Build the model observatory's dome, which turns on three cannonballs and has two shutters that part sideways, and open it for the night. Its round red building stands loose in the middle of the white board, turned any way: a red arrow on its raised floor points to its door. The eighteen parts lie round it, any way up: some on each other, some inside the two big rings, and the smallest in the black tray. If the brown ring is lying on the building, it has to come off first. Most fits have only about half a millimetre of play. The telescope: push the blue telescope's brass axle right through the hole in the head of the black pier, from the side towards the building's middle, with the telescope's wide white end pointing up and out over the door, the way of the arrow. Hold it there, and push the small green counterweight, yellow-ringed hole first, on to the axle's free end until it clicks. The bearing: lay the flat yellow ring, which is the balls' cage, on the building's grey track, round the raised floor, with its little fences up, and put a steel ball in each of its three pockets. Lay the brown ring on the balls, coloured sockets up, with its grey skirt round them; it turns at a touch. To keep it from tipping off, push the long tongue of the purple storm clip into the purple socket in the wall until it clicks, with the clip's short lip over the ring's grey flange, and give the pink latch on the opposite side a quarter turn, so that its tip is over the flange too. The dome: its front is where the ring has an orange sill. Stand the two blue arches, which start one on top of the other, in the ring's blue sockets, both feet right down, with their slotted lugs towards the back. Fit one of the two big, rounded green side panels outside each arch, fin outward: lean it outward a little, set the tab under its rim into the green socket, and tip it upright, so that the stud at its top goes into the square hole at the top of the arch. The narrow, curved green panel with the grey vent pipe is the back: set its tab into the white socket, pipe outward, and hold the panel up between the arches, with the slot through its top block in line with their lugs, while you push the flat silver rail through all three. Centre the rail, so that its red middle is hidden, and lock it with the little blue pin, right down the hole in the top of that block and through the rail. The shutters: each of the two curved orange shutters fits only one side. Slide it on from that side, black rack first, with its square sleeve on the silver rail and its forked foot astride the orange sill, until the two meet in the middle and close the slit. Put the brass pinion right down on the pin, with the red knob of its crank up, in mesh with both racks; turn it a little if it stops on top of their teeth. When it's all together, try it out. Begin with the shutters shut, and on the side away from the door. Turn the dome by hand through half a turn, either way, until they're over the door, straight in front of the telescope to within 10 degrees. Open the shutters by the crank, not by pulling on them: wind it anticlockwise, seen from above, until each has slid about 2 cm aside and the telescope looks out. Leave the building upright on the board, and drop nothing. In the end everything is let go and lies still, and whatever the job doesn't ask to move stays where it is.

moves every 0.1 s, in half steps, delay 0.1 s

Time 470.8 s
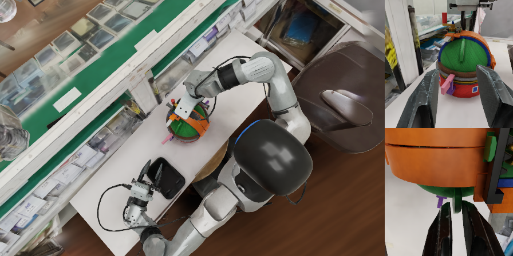C576 R501699320500600501419499558009e539630319 L468691269536495593593500464033e479666206

R506496489498526500500e501508506
R506496487500526502500e501508506
R505498485498526502500
R504496487498518502500
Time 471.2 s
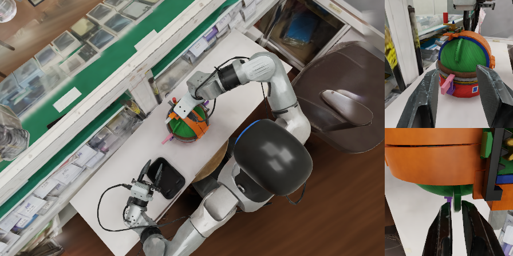C576 R502698319500600502430499571009e540630320 L468691269536495593593500464033e479666206

R500498490498508500500
R498498492
R497500494
R495498495
